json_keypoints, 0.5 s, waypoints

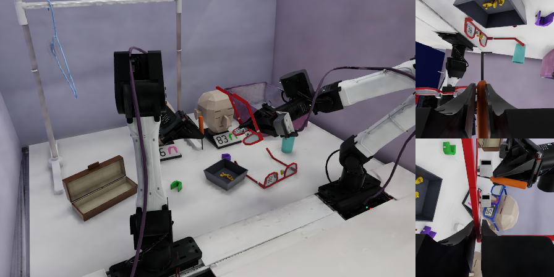R 203 -46 193, 19 91 -37, 28 31 91, 4. L 264 81 168, -30 -54 -78, 95 -26 -19, 12. Camera -466 417 610, 78 -39 -49, -45 -89 1
{"right": {"points": [180.4, -155.0, 237.1, 199.4, -49.3, 182.0, 206.2, -41.9, 204.0]}, "left": {"points": [300.7, 146.8, 261.6, 279.7, 77.3, 164.7, 249.0, 85.7, 170.7]}}

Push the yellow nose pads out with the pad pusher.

{"right": {"points": [146.9, -161.1, 282.2, 163.5, -60.4, 218.3, 168.6, -52.2, 235.7]}, "left": {"points": [312.0, 125.7, 251.9, 298.4, 94.0, 136.5, 279.5, 100.1, 138.8]}}
